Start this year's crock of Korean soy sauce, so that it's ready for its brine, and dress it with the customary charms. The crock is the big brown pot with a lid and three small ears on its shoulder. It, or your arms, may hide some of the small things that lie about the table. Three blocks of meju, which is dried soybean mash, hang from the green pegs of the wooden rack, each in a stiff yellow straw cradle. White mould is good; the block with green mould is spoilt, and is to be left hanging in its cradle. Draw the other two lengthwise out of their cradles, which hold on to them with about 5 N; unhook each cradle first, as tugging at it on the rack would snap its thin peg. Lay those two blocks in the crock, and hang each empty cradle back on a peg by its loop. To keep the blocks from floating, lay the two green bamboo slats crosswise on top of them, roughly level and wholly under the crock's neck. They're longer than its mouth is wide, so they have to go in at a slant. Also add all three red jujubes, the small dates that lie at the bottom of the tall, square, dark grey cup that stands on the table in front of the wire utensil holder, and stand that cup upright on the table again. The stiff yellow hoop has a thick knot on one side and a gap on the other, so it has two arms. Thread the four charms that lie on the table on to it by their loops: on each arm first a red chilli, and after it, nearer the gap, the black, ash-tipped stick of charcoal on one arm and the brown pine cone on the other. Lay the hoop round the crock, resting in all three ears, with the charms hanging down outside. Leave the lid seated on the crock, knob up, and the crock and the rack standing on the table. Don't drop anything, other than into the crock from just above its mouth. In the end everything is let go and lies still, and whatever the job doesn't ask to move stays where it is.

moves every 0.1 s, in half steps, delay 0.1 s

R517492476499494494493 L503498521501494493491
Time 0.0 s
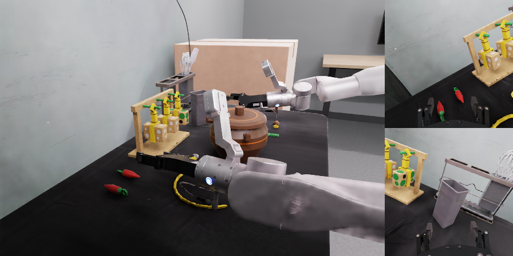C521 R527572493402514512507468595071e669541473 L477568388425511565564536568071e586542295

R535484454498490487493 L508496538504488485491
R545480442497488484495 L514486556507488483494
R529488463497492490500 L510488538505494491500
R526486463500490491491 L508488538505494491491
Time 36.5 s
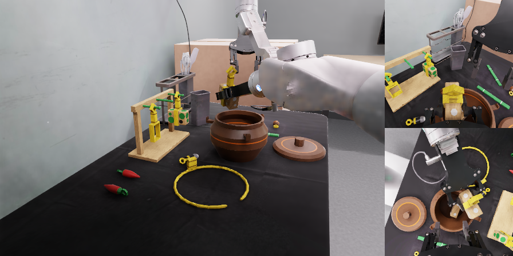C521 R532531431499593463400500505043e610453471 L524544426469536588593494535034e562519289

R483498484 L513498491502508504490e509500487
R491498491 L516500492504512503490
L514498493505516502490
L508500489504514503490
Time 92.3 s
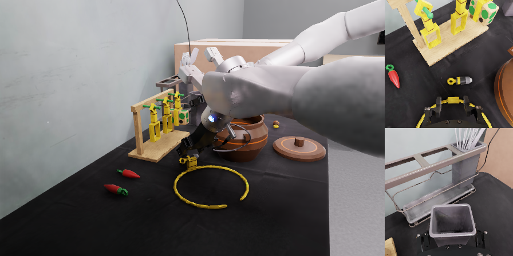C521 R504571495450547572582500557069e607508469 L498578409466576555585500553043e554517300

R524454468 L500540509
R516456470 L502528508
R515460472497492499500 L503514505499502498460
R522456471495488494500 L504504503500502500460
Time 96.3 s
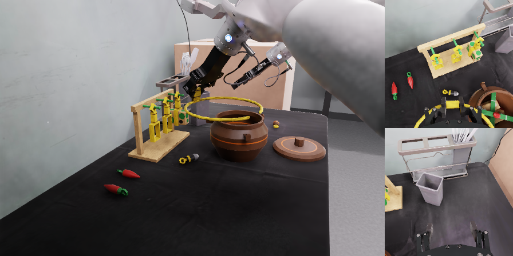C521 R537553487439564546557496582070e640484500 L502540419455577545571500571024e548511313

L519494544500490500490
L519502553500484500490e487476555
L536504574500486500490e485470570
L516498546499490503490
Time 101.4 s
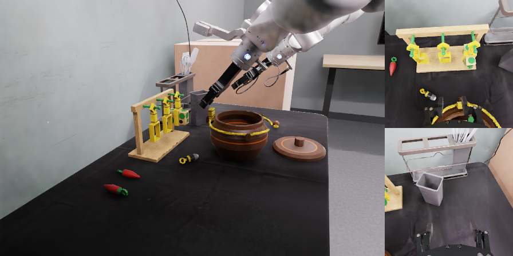C521 R537553487439564546557496582070e640484500 L507553436444578527544501590035e542489338

L461486470498500496500
L454486465497502495500
L432480453498498496500
L458486469e498506474
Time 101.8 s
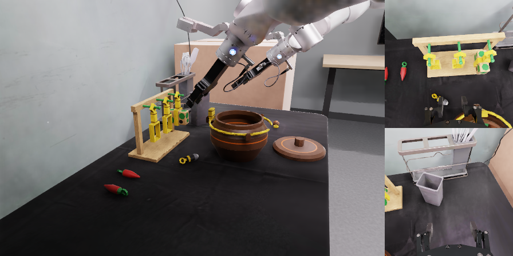C521 R537553487439564546557496582070e640484500 L499551430446580526545501589035e541486332

L458490469501498497495e499512476
L453496463499500494495
L435494450
L458492469
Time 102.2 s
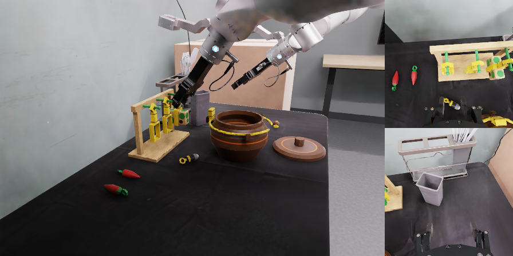C521 R537553487439564546557496582070e640484500 L490549423448582526545500589032e540487327

L461502470498500496500
L453514463497502495500
L434516448498498496500e503520483
L461512466e502524490
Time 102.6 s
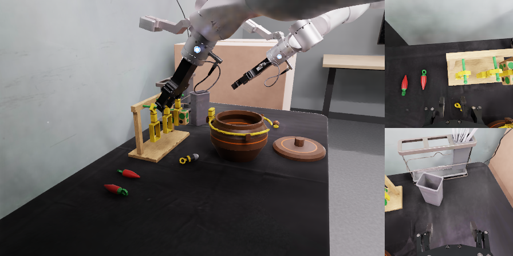C521 R537553487439564546557496582070e640484500 L480550416450583526546500589031e540486324

L472528474500498496500
L467544474
L455554462496498496500
L473538473
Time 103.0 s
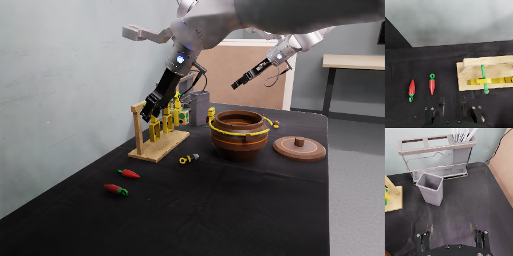C521 R537553487439564546557496582070e640484500 L473556411452584525546499589031e541490323

L477538480
L475552481
L471564472498500496500
L481546480
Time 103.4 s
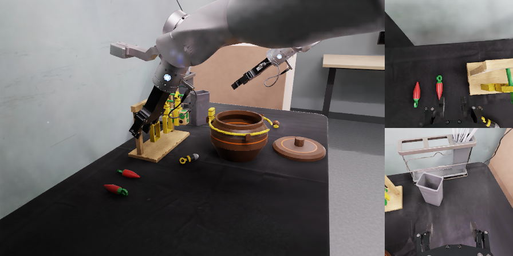C521 R537553487439564546557496582070e640484500 L467564407453585525546499589031e541492324

L486536485
L487534487
L486534485496500497500
L488528488
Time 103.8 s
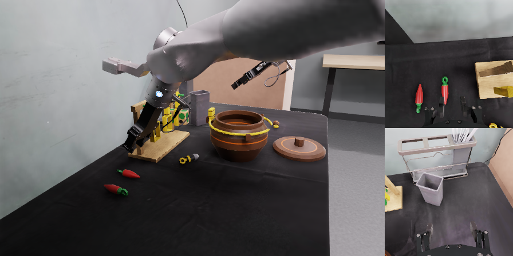C521 R537553487439564546557496582070e640484500 L464571404454586524546499589031e542495326

L491522491
L494520492
L495516494
L495516494
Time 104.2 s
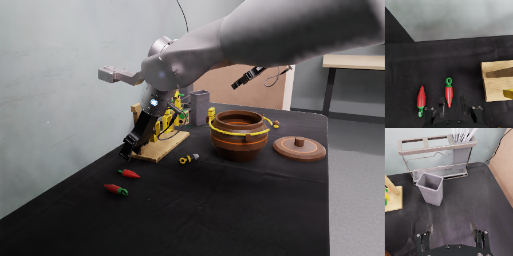C521 R537553487439564546557496582070e640484500 L462575402455586524546500589031e542496328

L495516494
L495516494
L497510495
L500506496
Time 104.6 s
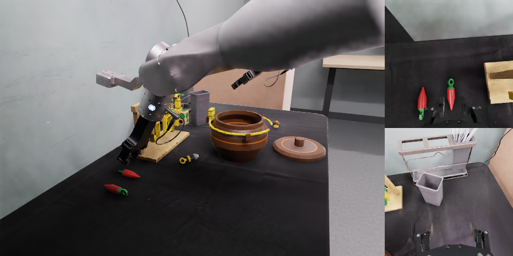C521 R537553487439564546557496582070e640484500 L461578402455586524546500589031e542497329

hold
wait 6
L496514502
L493530504
L496536504
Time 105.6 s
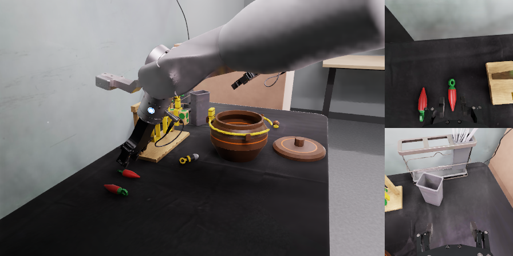C521 R537553487439564546557496582070e640484500 L460580401455586523546500589031e542498330

L497530504
L497522504
L498514501
L499512503
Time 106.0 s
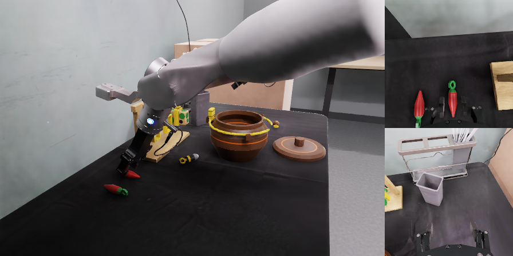C521 R537553487439564546557496582070e640484500 L460585402455586523546500589031e543500334

L497512504
L497514504
L497514504
L499516503
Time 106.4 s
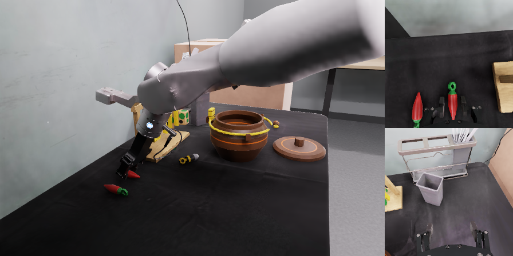C521 R537553487439564546557496582070e640484500 L459587402455586523546500589031e544501336

L499510503499500498469
L500504500499500498469
L501498502500500500480
L501498502500500500485
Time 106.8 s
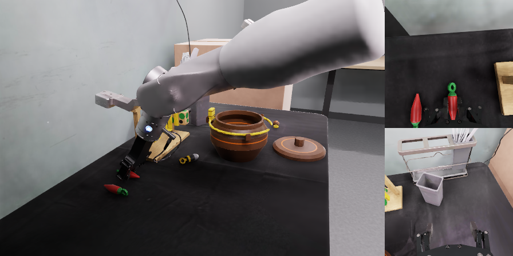C521 R537553487439564546557496582070e640484500 L459589402456587523546500589017e545502338

L501498502500500500485
L499498503500500500485
L499500503
L501500502
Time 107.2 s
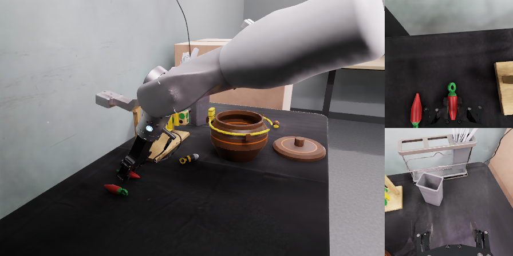C521 R537553487439564546557496582070e640484500 L459589402455587523546500589017e545502338

hold
hold
hold
hold
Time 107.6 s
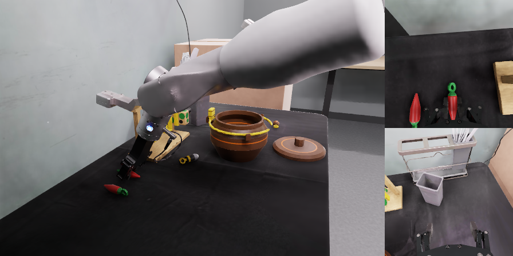C521 R537553487439564546557496582070e640484500 L459589403456587523546500589017e544502337

L515474495500498500490
L531450491
L551458495503496501490
L567484496503492501490
L581502496502494499490
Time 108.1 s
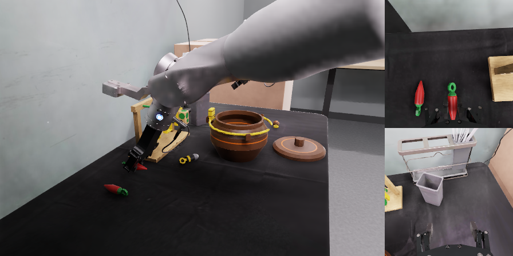C521 R537553487439564546557496582070e640484500 L466583400454586521542501591017e543500327

L557504498
L555502498501496497490
L565500492501492497490
L580502494502494499490e512524461
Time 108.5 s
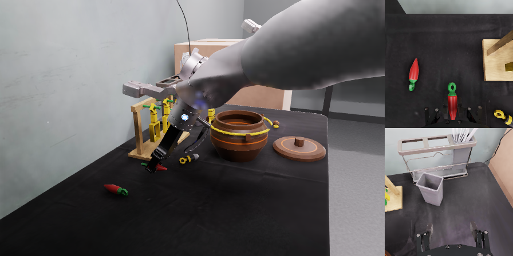C521 R537553487439564546557496582070e640484500 L478583399453586519538500593017e543501318

L554504496e511522472
L556504497501496497490
L564500493500492500490
L579502497500492500490
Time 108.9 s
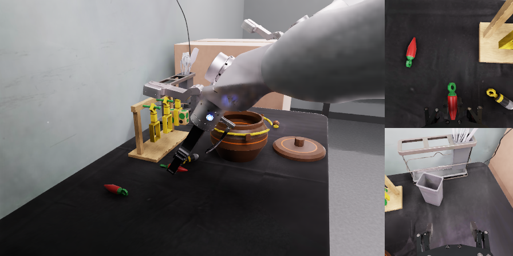C521 R537553487439564546557496582070e640484500 L490583397452586517533500594017e545504312

L556504497
L556502497501496497490
L564502490500492500490
L580504494500494500490
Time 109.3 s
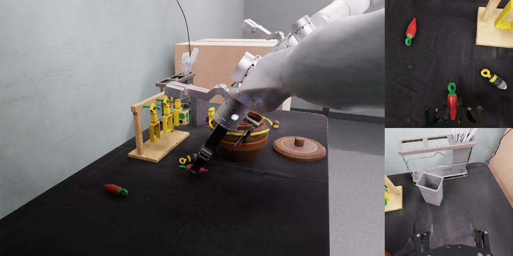C521 R537553487439564546557496582070e640484500 L502583396451586514528500596017e546506309

L556504497
L555502495501496497490
L563502491500492500490
L573504495500494500490e497494504
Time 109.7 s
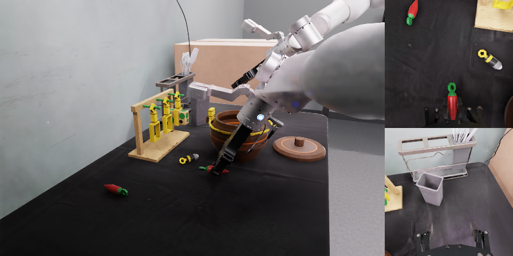C521 R537553487439564546557496582070e640484500 L513583395451586512523500597017e548508308

L558504496e493484508
L541502498500498500490
L535506498
L536510500
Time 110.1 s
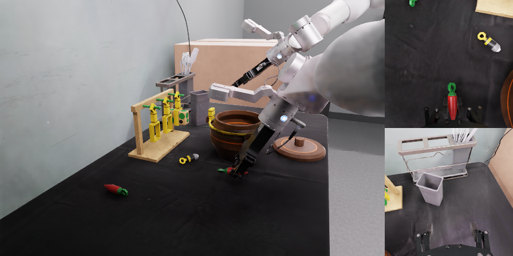C521 R537553487439564546557496582070e640484500 L524584393450586510519500598017e547507309

L530510498499498498490e492484515
L524508499e486476518
L510500502
L505506502
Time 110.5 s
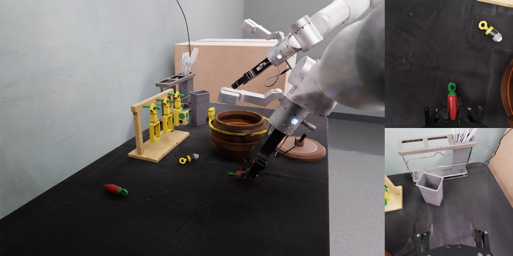C521 R537553487439564546557496582070e640484500 L529586393451587509518500598017e546505311

L504512503
L501514502e490480516
L503516501e487474520
L496508502
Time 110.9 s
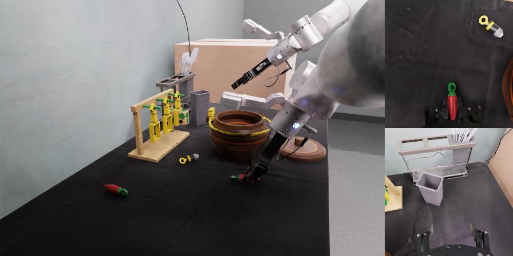C521 R537553487439564546557496582070e640484500 L530588393452587509518500598017e545504312

L498506501501500502514
L501502502500500500514
L501500502500502500513
L501500502
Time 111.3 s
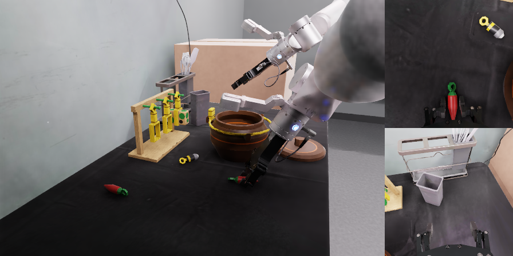C521 R537553487439564546557496582070e640484500 L529589393451587509518500598028e544502313

hold
hold
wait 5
R497498470499496507490 L501484497
R493496441499492512490 L503468496
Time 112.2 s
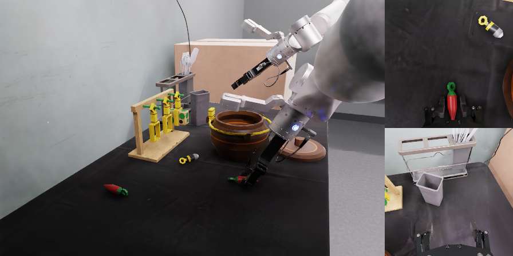C521 R537552487438564546557497582069e639484500 L529589393451587510519500598030e544502313

R494500420500488513493 L502460499
R496502442500490509500 L500470500e491468504
R498504441499492507490 L472484498500502500500e492464497
R494498434498492510491 L445488496499506503500
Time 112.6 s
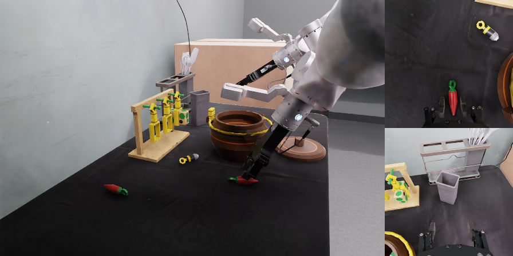C521 R536551475430558542553502585059e636486499 L529583393451587510519499598030e543498312

R494498416498488510494 L430488490499506503500
R497500444498492505500 L453492490
R496500442499494503492 L451494491500504500500
R494498434500494504492e455494477 L442498495500506500500
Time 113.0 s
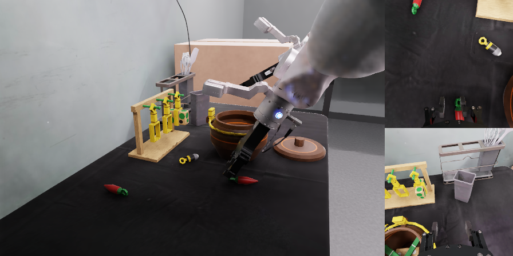C521 R535550463425554538548505588051e631487496 L519581392451586512524500597030e543494309

R492494417498490505494e448494472 L426496490500504500500
R495496445499492503500 L450496493
R495496445500494500493 L449494492500502500500
R494494434500494500493 L444496494500506500500
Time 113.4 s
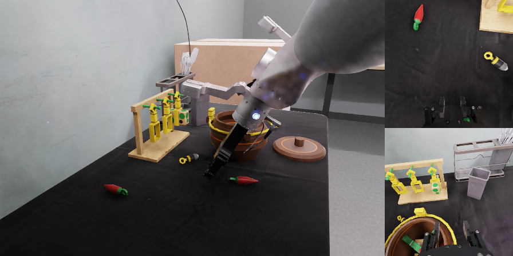C521 R534549451422553534544507589043e623487492 L508581391452587514528500596030e543492307

R492494417498492501495 L428494491501506502500e505508487
R495498445e459482467 L449496492e505514488
R495498445500494500495e457476463 L454500492500502500500
R491494437502492499495 L445500493500506500500
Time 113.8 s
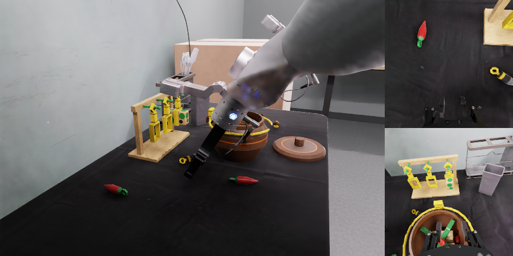C521 R533549438421553531541508591037e615486485 L498580389453587517533500594030e544492305

R492496421501492497500 L429494492500506500500
R493496445e455454449 L450494493
R490494444502494499500 L449494496501504502500e500508504
R491500437500494496500 L443496497501508502500e500508509
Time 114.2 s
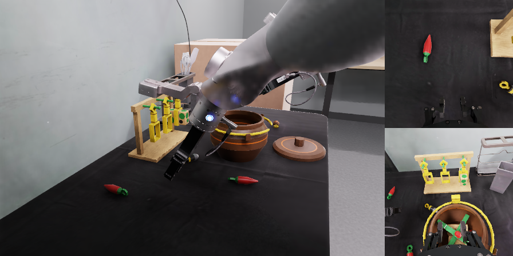C521 R532548426421554528538507592034e606480476 L487579388454587519537500593030e544491306

R494502420499492494500e462482441 L431498492500506500500
R495500445500494496500e472474452 L453498494
R491500446500492496500 L451496495500504500500
R491508437501492493500 L445498496500508500500
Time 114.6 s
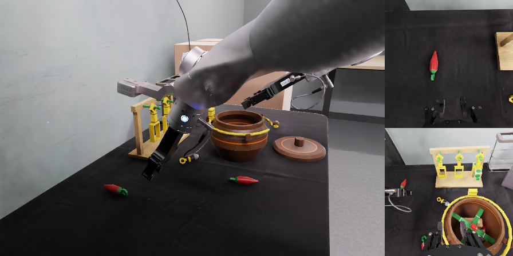C521 R531549414422558525534506594034e600477467 L476579387455587521542499591030e543492308

R494510420498492492500 L428496491499506503500
R497510444498494492500e481496458 L451496495
R496522451498494487500e486504467 L451496495500504500500
R494534447498492483500 L440498496500508500500
